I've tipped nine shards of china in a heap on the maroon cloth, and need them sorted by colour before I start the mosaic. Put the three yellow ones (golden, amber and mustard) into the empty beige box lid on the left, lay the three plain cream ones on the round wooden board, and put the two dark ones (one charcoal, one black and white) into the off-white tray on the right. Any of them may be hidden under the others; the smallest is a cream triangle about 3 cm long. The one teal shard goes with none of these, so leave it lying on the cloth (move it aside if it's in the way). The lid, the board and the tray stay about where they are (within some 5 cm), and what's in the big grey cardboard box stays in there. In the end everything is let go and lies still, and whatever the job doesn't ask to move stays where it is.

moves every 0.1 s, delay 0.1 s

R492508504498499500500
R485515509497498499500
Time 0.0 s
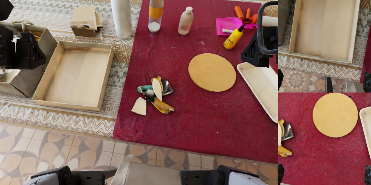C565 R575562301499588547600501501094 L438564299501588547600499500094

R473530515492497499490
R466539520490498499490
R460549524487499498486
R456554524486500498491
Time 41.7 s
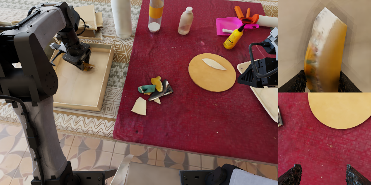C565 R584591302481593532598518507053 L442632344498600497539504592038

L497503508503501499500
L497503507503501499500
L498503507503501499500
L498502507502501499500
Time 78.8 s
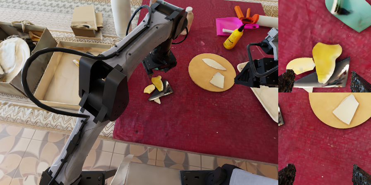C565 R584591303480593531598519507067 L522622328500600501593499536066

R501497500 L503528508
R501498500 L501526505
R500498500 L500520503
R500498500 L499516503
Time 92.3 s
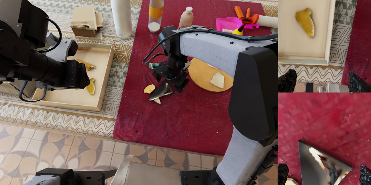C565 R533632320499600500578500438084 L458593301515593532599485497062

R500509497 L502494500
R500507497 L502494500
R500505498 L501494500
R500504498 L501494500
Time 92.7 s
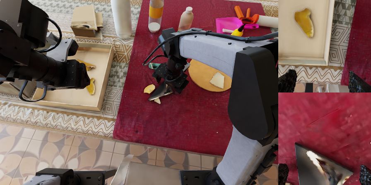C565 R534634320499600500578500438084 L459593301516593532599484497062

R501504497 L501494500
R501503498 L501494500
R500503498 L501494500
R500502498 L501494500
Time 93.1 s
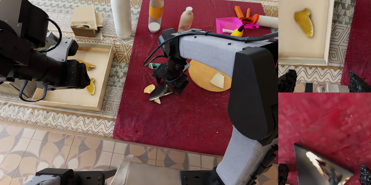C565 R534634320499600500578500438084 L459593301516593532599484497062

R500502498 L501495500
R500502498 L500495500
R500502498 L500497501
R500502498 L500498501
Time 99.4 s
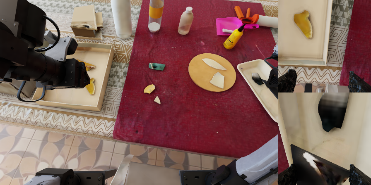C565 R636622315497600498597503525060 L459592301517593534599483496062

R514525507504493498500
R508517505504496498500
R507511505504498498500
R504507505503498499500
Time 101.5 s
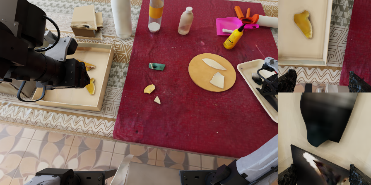C565 R638634315498600498594503534060 L459592301517593534599483496062

R502497503
R502497503
R502497503
R502497503
R502497503
R502496503
R502497503
R502497503
R502497503
R501497501501501500516 L510501505500505502500
R499497500500501501516 L521502510499509504500
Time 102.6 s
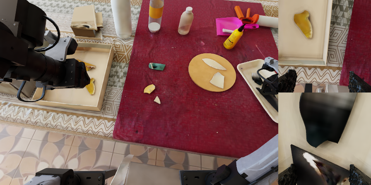C565 R639634315498600498594503534063 L459591301517593534599483496062

R497473499503502502510 L536511512494517508500
R494450499506504504500 L544523511488521511500
R492432497508506505500 L551535510483527515495
R490420495509508507500 L554539508482530518495
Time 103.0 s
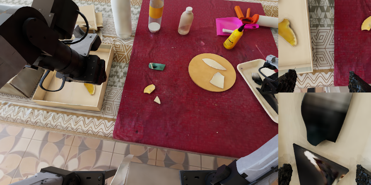C565 R639631316497600500594503534075 L474593305518595526597488477061

R469421488511510508500 L556538512484532519494
R449425485512511509500 L556537514485533518500
R429434483513511509500 L550537514486531517500
R424442488515511507500 L543539512487529517500
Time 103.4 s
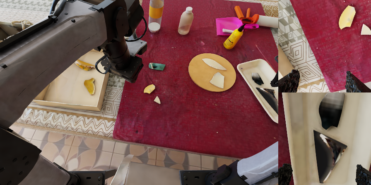C565 R634613314493599510596504527075 L497603312511599509584495446055

R419452489515511508500 L537540513492519512500
R421457490515511508500 L535540516497511507500
R424459489515512509500 L523535510498505505500
R426460488514513509500 L514530507498502504500
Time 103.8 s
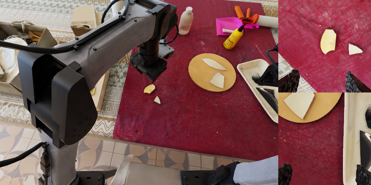C565 R609601308487597520597509520075 L513612318506600503572498431055

R435463489513512509500 L504526502497500505500
R443467490512511509500 L498524499496500505500
R458475492509510508500 L496521499497499505500
R468481494507508507500 L495519499497499505500
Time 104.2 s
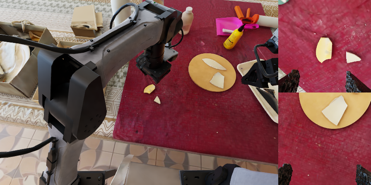C565 R589592303483594530598514514075 L515615319505600503571498430055

R483493498503507505500 L495519499497499505500
R493502499499506503500 L495519499497499505500
R497502500499504502500 L495519498497499505500
R497500501 L496519498497499505500
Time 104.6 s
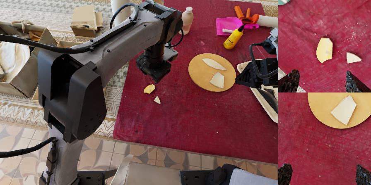C565 R585591302481593531598517509075 L515615319505600503571499430055

R497500501 L496519498496499504500
R497499501 L496519498496500504500
R498499501 L495519498496500504500
R498499501 L495519498496500504500
R498499501 L495519498496499504500
R498499500 L495519498496499505500
R498499500 L495519498497499505500
R498499500 L495519498496500504500
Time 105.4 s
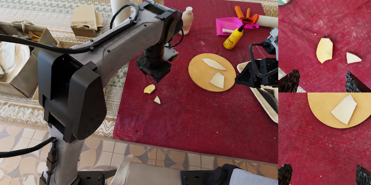C565 R585591302481593531598518508075 L515615319505600503571499430055

R498499500 L495519498496500504500
R498499500 L495519498496500504500
R498499500 L495519498496499504500
R499498500 L495519498496499504500
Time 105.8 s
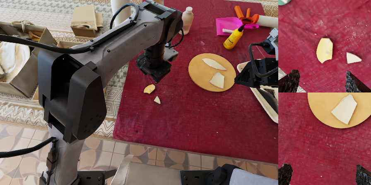C565 R584591302481593531598518507075 L515615319505600503571499430055

R499497500 L495519498496499505500
R499497500 L495519498496500505500
R499497500 L495519498496500504500
R500497500 L495519498496500504500
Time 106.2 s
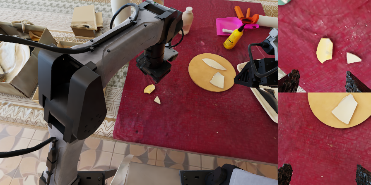C565 R584591302480593531598518506075 L515615319505600503571499430055

R500497500 L495519498496500504500
R500497500 L495519498496499504500
R500497500 L495519498496499504500
R500497500 L496518498497499504500
R500497500 L496516498497500504500
R500497500 L495516498497500504500
R500497500 L495516498497500504500
R500498500 L495516498497500504500
R500498500 L498526501498499503500
R500498500 L500537505499499502500
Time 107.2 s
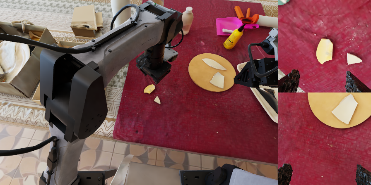C565 R584591302480593531598518506075 L516616319504600503571499430055

R500498500 L498544503499499503500
R500498500 L497546501498499503500
R500498500 L496541500498499503500
L495537499498499503500
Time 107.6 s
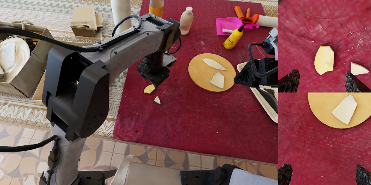C565 R584591302481593531598518507075 L516625320504600503571499430055

L494531498498499503500
L493528497498499503500
L493526496497499504500
L492524495497499504500
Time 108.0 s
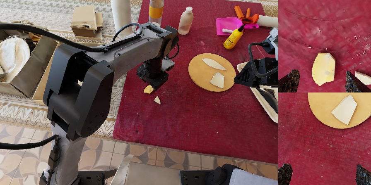C565 R584591302481593532598518507075 L516630319504600503571499430055

L492521495497499504500
L492519495497499504500
L492516496497499504500
L493515497497499504500
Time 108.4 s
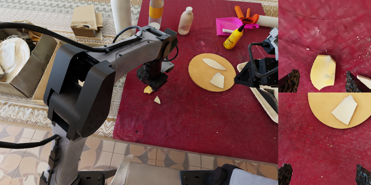C565 R584591302481593532598518507075 L515632319504600503571499430055

L493515496497499504500
L493515496497499504500
L493515496497499504500
L493515496497499504500
L493515496497499504500
L493514496497499503500
L494510497498499503500
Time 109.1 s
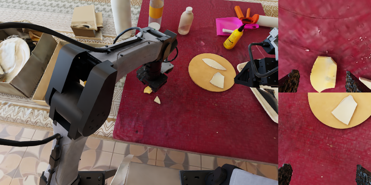C565 R584591302481593532598518507075 L515634319503600501571499430055

L496504499
L497503500
L497503500
L497503500500499501495
L497503500500499501495
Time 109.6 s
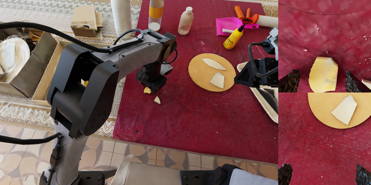C565 R584591302481593532598518507075 L514635318502600501571499430054

L497503499499499501494
L498503499499500500494
L498502498499500500494
L498503498499500500494
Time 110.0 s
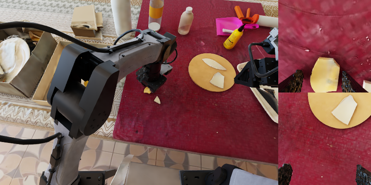C565 R584591302481593532598518507075 L514635318501600501572500430046

L498503498499500500494
L498502498499500500494
L498503498499500500494
L498503498499500500494
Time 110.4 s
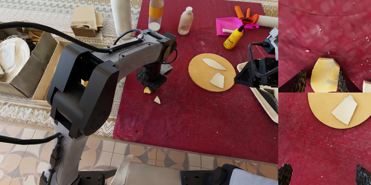C565 R584591302481593532598518507075 L514635319501600501572500430038

L498503498499500500494
L497503498498500501494
L497503498498500501494
L497503498498500501494
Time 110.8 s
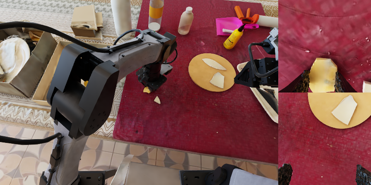C565 R584591302481593532598518507075 L514635319501600502572500430031

L497503497498500501495
L497502498498500501495
L498502498498500501507
L498502497
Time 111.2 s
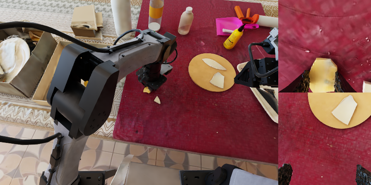C565 R584591302481593532598518507075 L514635319501600502572500430031

L498502497
L498502498
L498502498
L497502498
L497502498
L498503497
L496492494497500502500
L493481492495500503500
L491461494497499501500
L491442499500499499500
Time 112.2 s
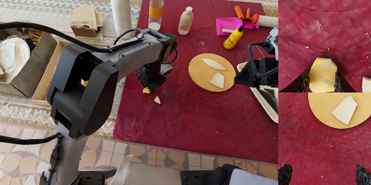C565 R584591302481593532598518507075 L514633318500600500572500430031

L476439498500495499500
L461437495500491499500
L439435495500485499500
L427434495501482498500
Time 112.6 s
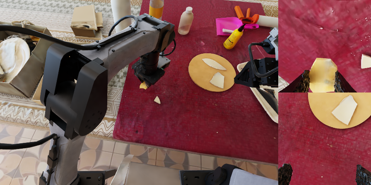C565 R584591302481593532598518507075 L508623319499600499575500434031

L418445496502481498500
L417458497502482498500
L418473502503483498500
L420481508505485498500
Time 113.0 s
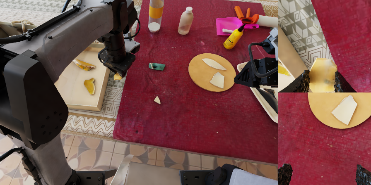C565 R584591302481593532598518507075 L482611321500600500588500453031

L419484507506486498500
L420482508507486498500
L420486513507487499500
L422491518507488499500
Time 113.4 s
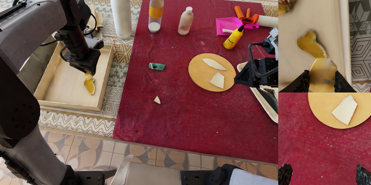C565 R584591302481593532598518507075 L454611322500600498596500473031

L435506517507492500500
L448521516506495500500
L468537511504499500500
L481546507502502500500
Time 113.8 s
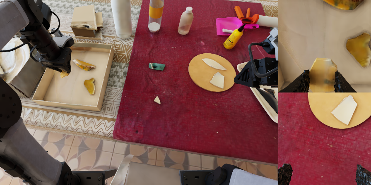C565 R584591302481593532598518507075 L432615325500600502599500488031

L491540505502503500500
L493531506503503500500
L495520506504502500500
L496515505503502500500
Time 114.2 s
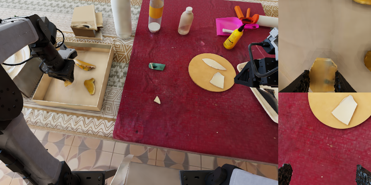C565 R584591302481593532598518507075 L430629324501600499599499486031

L498512503
L500510501501502500500
L501505500
hold
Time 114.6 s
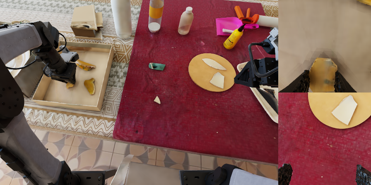C565 R584591302481593532598518507075 L430633324501600500599499486031

hold
hold
hold
hold
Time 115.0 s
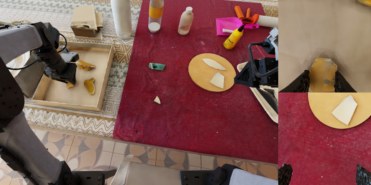C565 R584591302481593532598518507075 L430633324501600500599499486031

hold
hold
hold
R489500501500498497500 L500498499500501500516
